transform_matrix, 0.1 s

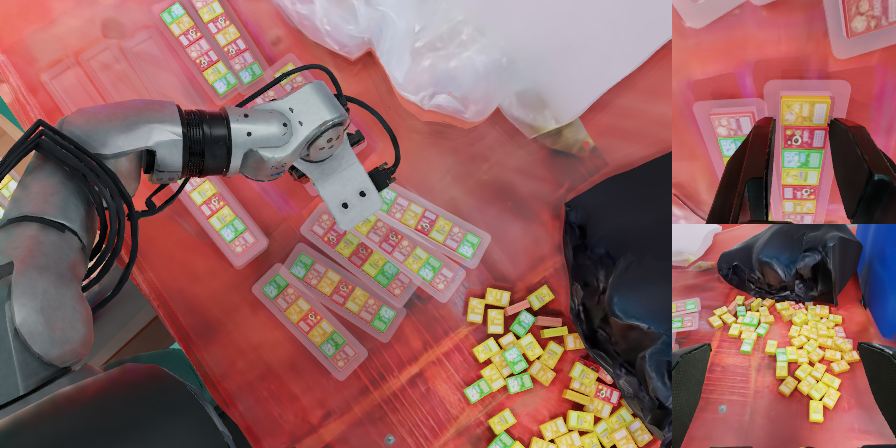R 166 -139 171, 93 18 -32, 19 -98 2, 82. L 265 229 19, -1 0 -100, -100 -7 1, 29. Camera 165 7 933, 10 17 -98, 87 -50 0
right matrix: 0.310 0.192 0.931 0.166 0.076 -0.981 0.177 -0.139 0.948 0.016 -0.319 0.171; gripper: 0.082
left matrix: 0.065 -0.998 -0.007 0.265 -0.998 -0.065 0.003 0.229 -0.004 0.007 -1.000 0.019; gripper: 0.029

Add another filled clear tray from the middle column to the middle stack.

right matrix: 0.310 0.191 0.931 0.165 0.076 -0.981 0.177 -0.139 0.948 0.016 -0.319 0.171
left matrix: 0.070 -0.998 -0.010 0.246 -0.998 -0.070 0.004 0.225 -0.005 0.010 -1.000 0.052; gripper: 0.000
